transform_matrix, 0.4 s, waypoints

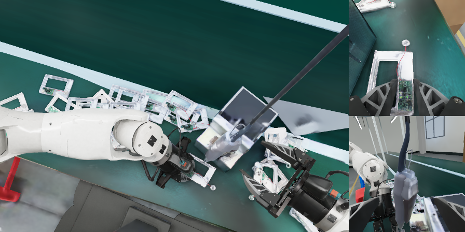R 310 -221 235, 36 92 -18, 91 -39 -17, 82. L 263 -102 11, -12 -57 -81, -98 21 0, 23. Camera 185 -83 832, 27 9 -96, 32 -95 0
right matrix: 0.221 0.907 0.358 0.310 0.101 -0.386 0.917 -0.221 0.970 -0.167 -0.177 0.235; gripper: 0.082
left matrix: -0.172 -0.977 -0.125 0.263 -0.792 0.213 -0.572 -0.102 0.586 0.000 -0.811 0.011; gripper: 0.023

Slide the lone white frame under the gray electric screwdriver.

right matrix: 0.225 0.907 0.356 0.309 0.102 -0.385 0.917 -0.221 0.969 -0.170 -0.179 0.234
left matrix: -0.172 -0.977 -0.127 0.262 -0.792 0.213 -0.572 -0.104 0.586 0.002 -0.810 0.010; gripper: 0.000
